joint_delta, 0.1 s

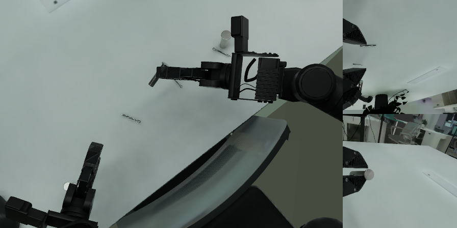R joints 3 -38 12 -106 -105 25 -16, 493 -146 126, 70 56 -44, -12 -52 -85, 13. L joints 3 44 -24 -115 115 18 25, 435 90 127, 61 -61 -51, 23 -48 85, 45. Camera 223 40 1002, 20 -15 -97, -61 -79 0

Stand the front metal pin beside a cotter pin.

R492467515496573509527487 L532538520466435505505501
